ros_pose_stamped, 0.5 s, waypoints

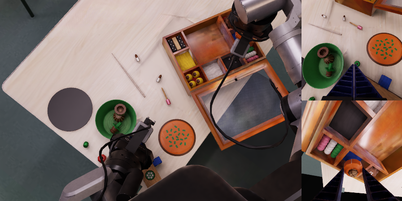R 408 -523 67, 7 -10 -99, 84 54 0, 41. L 306 -89 72, 39 -55 -74, -88 -45 -13, 3. Camera 136 -16 1105, 23 -14 -96, -54 -84 0
right_pose: {position: {x: 0.4083, y: -0.5229, z: 0.0674}, orientation: {x: 0.480, y: 0.875, z: -0.029, w: 0.054}}
right_gripper: {position: 0.0412}
left_pose: {position: {x: 0.3061, y: -0.0889, z: 0.0716}, orientation: {x: 0.783, y: -0.506, z: 0.336, w: 0.133}}
left_gripper: {position: 0.0032}

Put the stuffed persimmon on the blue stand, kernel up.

right_pose: {position: {x: 0.4077, y: -0.5201, z: 0.0554}, orientation: {x: 0.482, y: 0.874, z: -0.028, w: 0.054}}
right_gripper: {position: 0.0000}
left_pose: {position: {x: 0.3056, y: -0.0890, z: 0.0715}, orientation: {x: 0.782, y: -0.505, z: 0.338, w: 0.136}}
left_gripper: {position: 0.0018}
